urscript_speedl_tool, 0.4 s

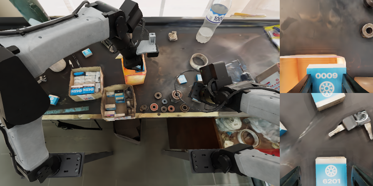R 279 507 224, 16 89 42, 92 2 -40, 62. L 8 427 321, 42 91 6, 12 1 -99, 37. Camera 548, 2 91 41, 100 -2 0

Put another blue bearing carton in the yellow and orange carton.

speedl(in_tool([0.000, 0.000, 0.018, 0.01, 0.01, -0.01]), a=5) # right
rq_move(95) # right
speedl(in_tool([-0.001, 0.001, 0.005, 0.00, 0.00, 0.00]), a=5) # left
rq_move(169) # left
